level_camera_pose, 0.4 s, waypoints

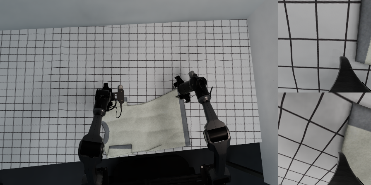R 194 1409 206, -34 94 -5, 41 10 -91, 41. L -172 1414 174, -2 100 8, 5 8 -99, 42. Camera 1461, 0 99 14, 100 0 0
R549852301466594495541510409041 L457854294498600508505508401042

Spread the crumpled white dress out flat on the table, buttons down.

R548853305464593497540512409042 L457854294498600508505509401042
